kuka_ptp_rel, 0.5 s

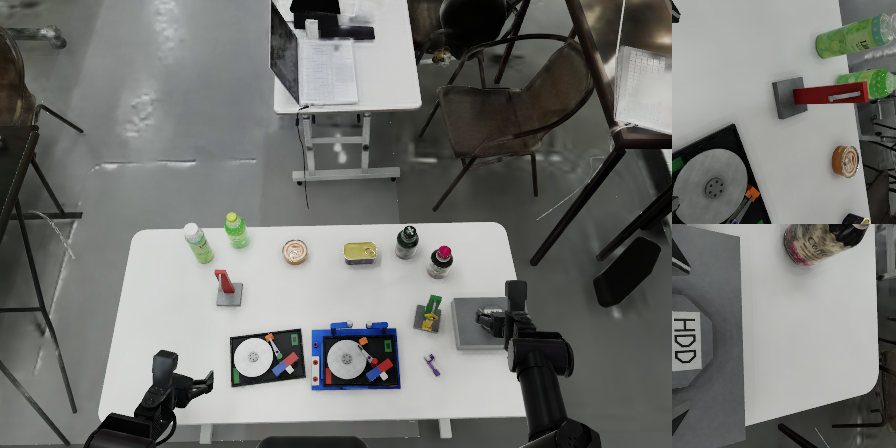R joints -40 -42 40 -49 -52 32 6, 559 -470 90, 59 0 -81, 1 -100 0, 83. L joints 24 33 10 -121 30 41 -4, 381 321 154, 72 -17 -67, -23 -97 0, 105. Camera 70 -49 1437, 49 2 -87, 3 -100 0

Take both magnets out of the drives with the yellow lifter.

R: PTP_REL {A1 17.81, A2 -6.83, A3 -9.87, A4 -28.49, A5 -13.36, A6 0.68, A7 -22.40}
R: GRIP(40.0)
